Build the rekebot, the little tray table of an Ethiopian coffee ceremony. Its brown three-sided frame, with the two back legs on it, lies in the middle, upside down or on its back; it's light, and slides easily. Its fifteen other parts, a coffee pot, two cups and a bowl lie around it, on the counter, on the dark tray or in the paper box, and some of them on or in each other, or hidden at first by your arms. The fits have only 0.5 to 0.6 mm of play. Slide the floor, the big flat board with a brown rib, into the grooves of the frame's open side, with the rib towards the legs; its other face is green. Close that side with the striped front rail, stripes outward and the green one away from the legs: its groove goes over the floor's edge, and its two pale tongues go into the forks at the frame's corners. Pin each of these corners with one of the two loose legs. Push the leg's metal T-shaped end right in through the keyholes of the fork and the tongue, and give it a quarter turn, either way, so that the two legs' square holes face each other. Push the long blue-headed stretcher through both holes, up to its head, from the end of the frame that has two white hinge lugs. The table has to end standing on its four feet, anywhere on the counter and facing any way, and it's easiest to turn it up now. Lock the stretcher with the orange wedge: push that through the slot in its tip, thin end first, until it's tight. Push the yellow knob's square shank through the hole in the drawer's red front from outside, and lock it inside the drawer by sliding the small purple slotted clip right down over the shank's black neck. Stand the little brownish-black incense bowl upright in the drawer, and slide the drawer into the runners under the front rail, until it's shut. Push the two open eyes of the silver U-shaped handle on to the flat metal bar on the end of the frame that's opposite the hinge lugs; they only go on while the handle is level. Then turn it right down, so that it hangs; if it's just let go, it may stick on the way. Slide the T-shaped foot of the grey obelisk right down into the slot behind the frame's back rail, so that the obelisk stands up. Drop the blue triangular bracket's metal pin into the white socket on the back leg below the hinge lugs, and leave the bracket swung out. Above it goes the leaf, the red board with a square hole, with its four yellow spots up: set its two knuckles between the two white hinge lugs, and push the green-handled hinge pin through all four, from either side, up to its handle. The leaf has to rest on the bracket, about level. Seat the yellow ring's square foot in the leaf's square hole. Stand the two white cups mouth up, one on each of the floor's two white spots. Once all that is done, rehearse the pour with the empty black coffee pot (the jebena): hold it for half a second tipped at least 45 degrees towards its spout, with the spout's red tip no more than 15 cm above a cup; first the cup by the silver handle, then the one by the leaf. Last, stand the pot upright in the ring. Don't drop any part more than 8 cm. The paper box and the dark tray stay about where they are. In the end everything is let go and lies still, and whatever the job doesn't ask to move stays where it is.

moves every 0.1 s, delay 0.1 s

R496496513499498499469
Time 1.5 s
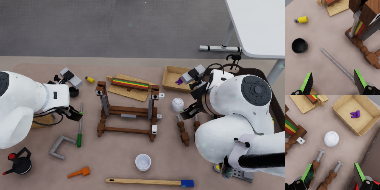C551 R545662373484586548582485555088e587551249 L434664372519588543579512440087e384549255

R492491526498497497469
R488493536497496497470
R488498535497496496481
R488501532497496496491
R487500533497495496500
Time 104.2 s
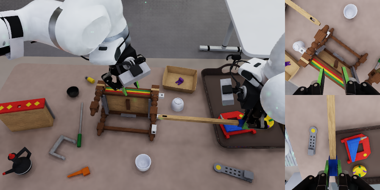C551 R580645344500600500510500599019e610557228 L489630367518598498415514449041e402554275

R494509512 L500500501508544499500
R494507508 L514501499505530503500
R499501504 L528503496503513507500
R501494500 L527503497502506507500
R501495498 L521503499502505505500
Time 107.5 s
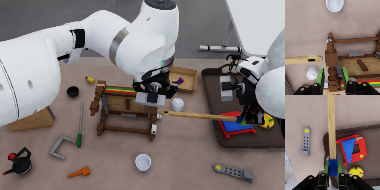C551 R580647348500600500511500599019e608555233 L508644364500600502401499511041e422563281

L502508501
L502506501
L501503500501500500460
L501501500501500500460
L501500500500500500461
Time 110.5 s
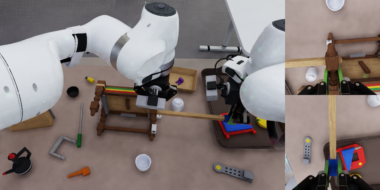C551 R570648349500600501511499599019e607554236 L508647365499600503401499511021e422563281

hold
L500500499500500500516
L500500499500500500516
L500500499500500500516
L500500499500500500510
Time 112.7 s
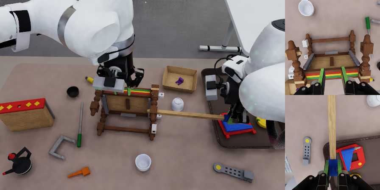C551 R570648350500600501511499599019e606554236 L481633367500600501401500511038e404554275

L469498502
L471499503
L477502502
L480502502500500500500
L483500501
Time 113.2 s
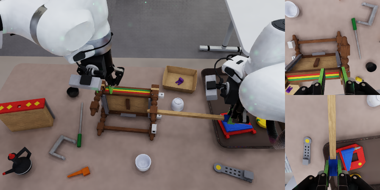C551 R570648350500600501511499599019e606554236 L467633369500600501401500511038e396552273

L489499501
L493503500
L495506501
L494507502
L494505501
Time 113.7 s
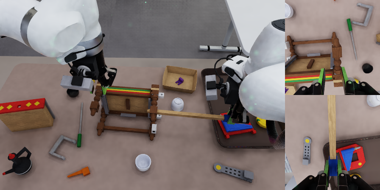C551 R570648350500600501511499599019e606554236 L462635369500600500401500511038e393551272

L494504501
L494504501
L494504501
L497502500
hold
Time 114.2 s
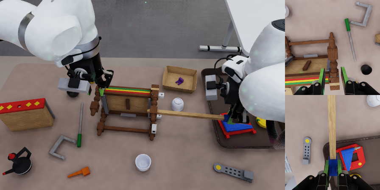C551 R570648350500600501511499599019e606554236 L459637369500600500401500511038e392551272

hold
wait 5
L499508500
L498514500501499500500
L499517501
L500512501
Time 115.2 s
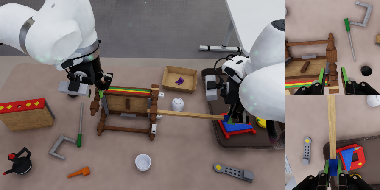C551 R570648350500600501511499599019e606554236 L459641369500600501401500510038e392551272

L500508501
L500508501
L501510501
L501509501
L501508501
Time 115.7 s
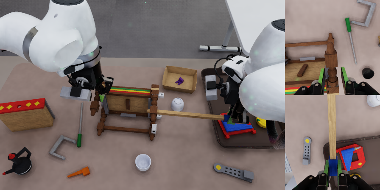C551 R570648350500600501511499599019e606554236 L458645369500600502401500510038e392551272

L501507501
L501504501501500499461
L501502501501500499461
L500501500500500500464
L500501499500500500474
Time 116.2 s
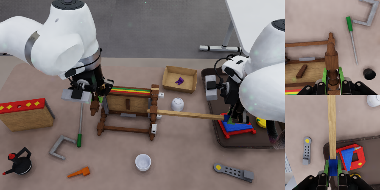C551 R570648350500600501511499599019e606554237 L459647370500600503401500510023e393551272

L500501500500500500478
L500501500500500500478
R488500501 L500501500500500500478
R476500502
R466500504
R465501505
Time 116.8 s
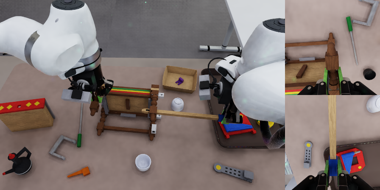C551 R561648350500600501511499599019e604554239 L459647370500600503401500510021e393551272

R465500505
R465500505
R465500505
R468500505
R479500504
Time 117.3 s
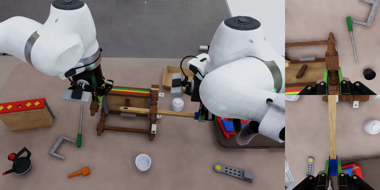C551 R545648352500600500511500599019e598552246 L459647370500600503401500510021e393551272

R484500503
R485499503500500501490
R482500503
R486501503
R492500502
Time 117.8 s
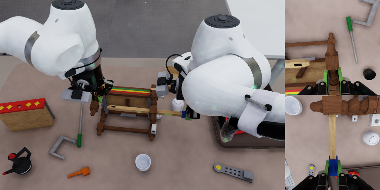C551 R536648353499600500510500599019e594552251 L459647370500600503401500510021e393551272

R493499502
R493500502
R492500502
R492500502
R492499502
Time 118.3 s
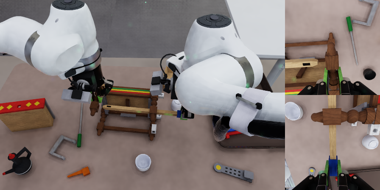C551 R532648354499600500510500599019e592551252 L459647370500600503401500510021e393551272

R493500502
R496500502
hold
hold
hold
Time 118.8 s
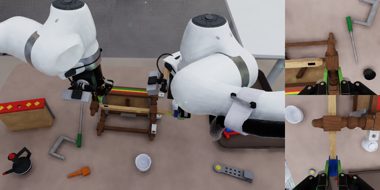C551 R530648354499600500510500599019e591551253 L459647370500600503400500510021e393551272

R498500501
R496500502500499500490
R492500502
R489500502
R489500501
R489500501
R494500500
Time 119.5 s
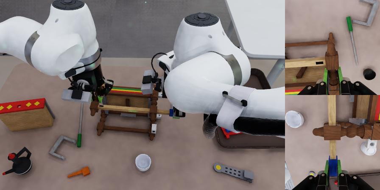C551 R526648355499600500509500600019e589552255 L459647370500600503400500510021e393551272

R494500500
R494500500
R492500500
R492501500
R493500500
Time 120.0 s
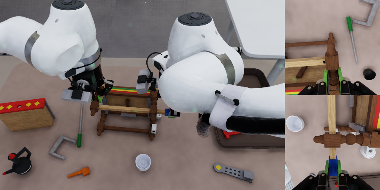C551 R523648355499600500509500600019e588552256 L459647370500600503400500510021e393551272

R493500500
R496500500
hold
hold
hold
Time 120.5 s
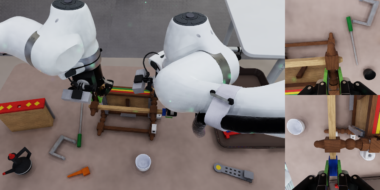C551 R521648356499600500509500600019e586552258 L459647370500600503400500510021e393551272

R496500500
R493500500
R491500500
R494501500
R495500500
R494500500
R492500500
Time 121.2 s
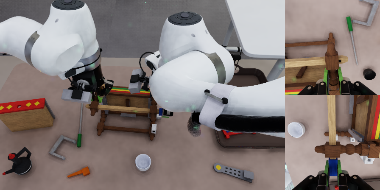C551 R518648356499600500509500600019e585552259 L459647370500600503400500510021e393551272

R494500500
R497500500
R498500500
R498500500
R498500500
R498500500
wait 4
R499500500500500501516 L500500499500500500516
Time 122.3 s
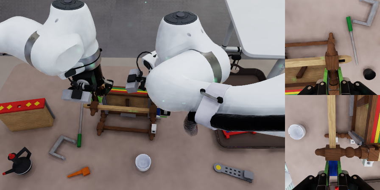C551 R516648356499600500509500600019e584552259 L459647370500600503400500510021e393551272

R499500500500500501516 L500500499500500500516
R499500500500500500516 L500500499500500500516
R503501499500500499509 L501498501500500500510
R504500500 L500497501
R503500500 L500498500
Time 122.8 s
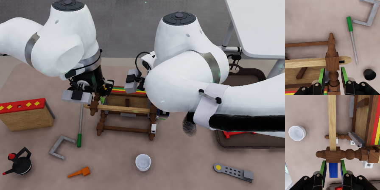C551 R515648356499600500509500600035e584552260 L459648370500600503400500510037e393551272

R502500499
hold
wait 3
L500494500
L500488500
L500482499
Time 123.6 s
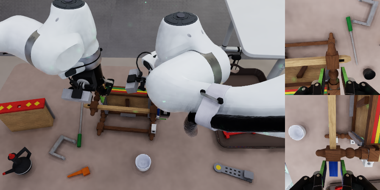C551 R516648356499600500509500600035e584552259 L459646370500600502400500510038e392551272

L499480498
L493478498500493500500
L489477498500487500500
L485483497500484500500
L485490496500483500500
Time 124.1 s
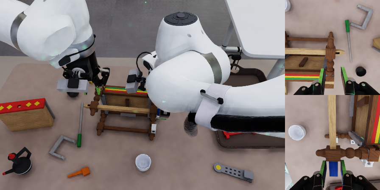C551 R516648356499600500509500600035e584552259 L456635369501600502400501496038e389550270

L485496497500483500500
L485496497500482500500
L485496497500482500500
L486496496501483500500
L485496496501483500500
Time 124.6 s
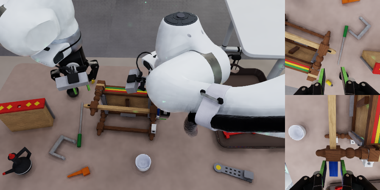C551 R516648356499600500509500600035e584552259 L449632368501600501407501463038e383550267

L485496496500482500500
R500494500 L485496497500482500500
R500488500 L486496497500483500500
R501482500 L485496496500483500500
R501481500 L484496496500482500500
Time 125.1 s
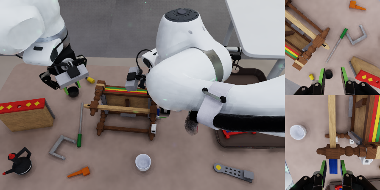C551 R516645356498600501509499600035e585552259 L441630367501600501424501434038e378549264

R489482494499497499495 L486496497500484500500
R477484487499495499495 L488497497500485500500
R476489487500495500500 L491498498500489501500
R477500489500496500500 L492499497501491501500
R476507488499495500500 L492499497501489500500
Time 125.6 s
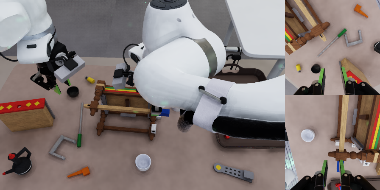C551 R508637351499600501503499600030e584552258 L435628367500600501445501417038e375549261

R467509483499493500500 L489498497500488500500
R480505492500496500500 L493499499500494500500
R483506493500497500500 L495499499500494500500
R478510489500495500500 L493499499501490500500
R468514483499494500500 L489499498501488500500
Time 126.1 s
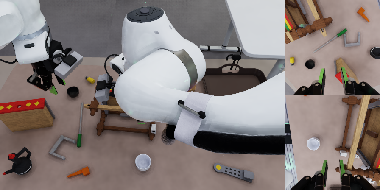C551 R496641345499600501494499600030e580552259 L431627366500600501460501408038e373549259

R481509492 L493499497500494500500
R484507495500497500500 L494500498500494500500
R478510489500495500500 L492501499500490500500
R468517482500494500500 L490501498500488500500
R481511493 L494501497500493500500
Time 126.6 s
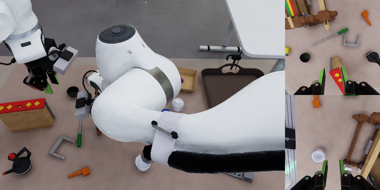C551 R483646338499600501485499599030e575553262 L427627366501600501477501403038e372549258

R485509496500497500500 L495504498500494500500
R479510490499495500500 L493509498500491500500
R469518483499494499500 L491512498501490500500
R480512493 L495507499501494500500
R484509495500497500500 L498501499
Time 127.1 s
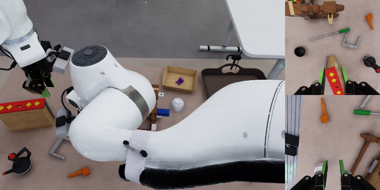C551 R472653332500600500477500597030e568556265 L424630365501600500492501400038e371550256

R480510490500495500500
R470518483500494500500
R480512493
R483509495500497500500
R479509490500495500500
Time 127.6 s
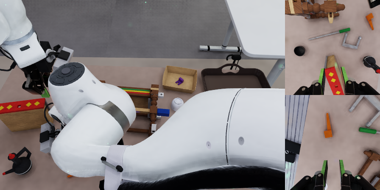C551 R461659328500600501470499595030e561558268 L423630365501600501493501400038e371550256

R470517483499494499500
R481512493
R485509496500498500500
R484508493500496500500
R479513488500496500500
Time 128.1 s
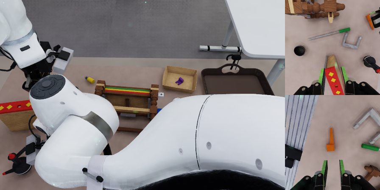C551 R451664322500600500463500593030e555562270 L423630365501600501493501400038e371550256

R482513494500497500500
R491505499
R494505498
R494507498499499499500
R494510498
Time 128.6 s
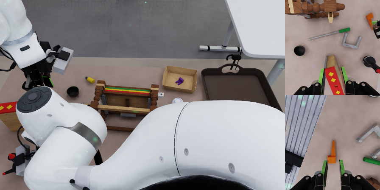C551 R445669319500600500459500591030e550564271 L423630365501600501493501400038e371550256

R494508499500499500500
R496506498
R495506498500499500500
R495507499
R495506500
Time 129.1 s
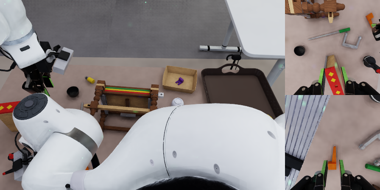C551 R442673318500600500457500590030e548566272 L423630365501600501493501400038e370550256

R498503500
hold
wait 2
R500508501
R500514501
R500517501
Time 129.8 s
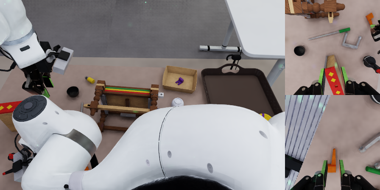C551 R442675317500600500457500590030e547567273 L423630365501600501493501400038e370550256

R500512501
R500507501
R500507501
R499509501
R499509501
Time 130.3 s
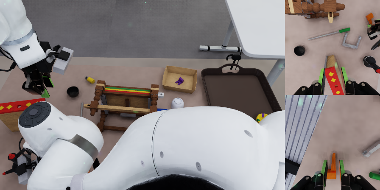C551 R442680318500600500457500590030e545568274 L423630365501600501493501400038e370550256

R500508500
R500505500
R500503500500500500470
R499501501500500500470
R499501501500500500472
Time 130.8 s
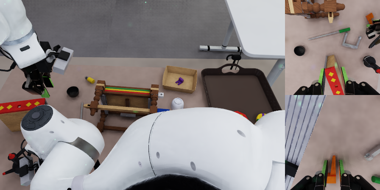C551 R442683318500600500457500590023e544569275 L423630365501600501493501400038e370550256

R499501501500500500483
R500501500500500500490
R500501500500500500490
R500501500500500500490
R507488504498502503490
R514476507497504505490
R513478505498503504490
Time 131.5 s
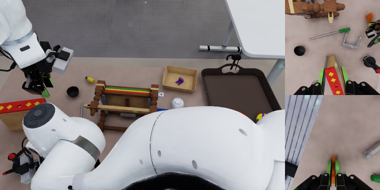C551 R443681319498600499459500591010e546568274 L423630365501600501493501400038e370550256

R515482503497504505490
R517486505495507508490
R526478514494507510490
R528475511494507509490 L508494499501495499495
R523479507494507510490 L515488498501490499495
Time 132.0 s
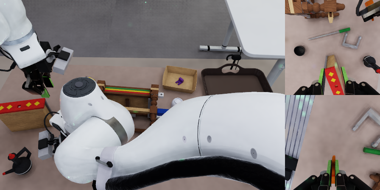C551 R453670325485599493470502595010e559560271 L424630365501600501495501400037e371550256

R522483509495506509490 L518486497500490498500
R525481510494507509490 L517489497499489498500
R523479509493507509490 L519492499500487497500
R523480510493506509490 L520492498500488498500
R524480510492506508490 L520492498500488498500
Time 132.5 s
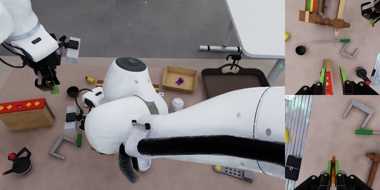C551 R465660331467593486483509598010e570555265 L433624363504600503516503401033e372549255

R523479509492506508490 L520493498499487498500
R523479510493506508490 L520493497499488498500
R524478510492506509490 L521492498499487497500
R524479509491506509490 L522491498500486497500
R520482508493505507490 L519493498500489497500
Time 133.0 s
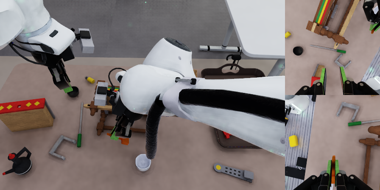C551 R478650337452585479493521598010e578553261 L443620362508600504540501408033e374549256

R509491502486520498490 L522492497499487497500
R498498496477535490490 L526490498499483496500
R497500497475540487490 L531487497499482496500
R499498500475540488490 L531489496498482496500
R500498500475540488490 L528489498498481496500
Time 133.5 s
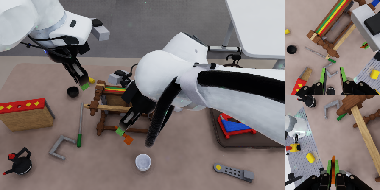C551 R481647338447582476545550574010e581552260 L456615360512599507565497424033e377549256

R499498498475540488490 L529488498498481496500
R499498498475539488490 L531488497498482495500
R500498499475539488490 L530489497498482495500
R500498500475540488490 L529490497498482495500
R499498499475540488490 L530489496497482496500
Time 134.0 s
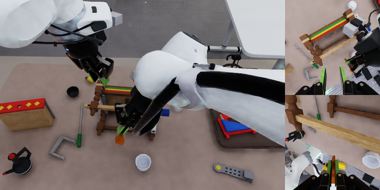C551 R482647338447581477585553492010e580552260 L471609358518598509587488451033e382549258

R510490505481524496490 L528490497497483496500
R521481511489509505490 L527491498497484496500
R521481511493504507490 L518494498498489497500
R519483507493504506490 L518494498498490497500
R517483506491505507490 L521494497497487496500
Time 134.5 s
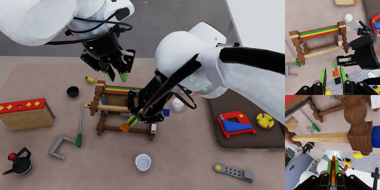C551 R489641342440575474576543451010e583552260 L483605356522597511596481478033e387549261

R521482510492504507490 L522495497498489496500
R523481511492504508490 L521496498498489497500
R520482509490505508490 L522495498497486496500
R520485509492504507490 L520495498497489497500
R522486511492503507490 L522497498497489496500
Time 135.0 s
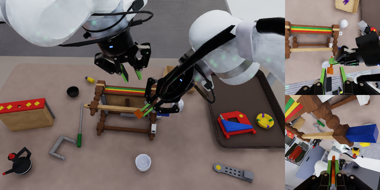C551 R500633348428562469565544437010e585552261 L493602354526596512597474502033e390549263

R519486511489504507490 L523497499497486495500
R519489511491503506490 L520497498498490497500
R519490510492502506490 L519501498497490497500
R513490507492502506490 L518502500497489497500
R517491509492502506490 L521503498498490497500
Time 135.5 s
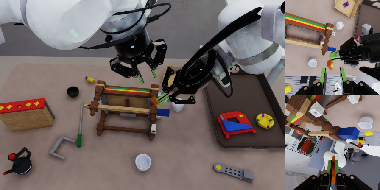C551 R511628353420549465556539427010e586553266 L503602353529595513592468524033e394550265

R512494507495501504490 L514501498498494498500
R504496503496501503490 L509503501499496499500
R502497502496501503490 L507506502499497499500
R505498502496501504490 L510508501499497499500
R504497502497501503490 L508507501
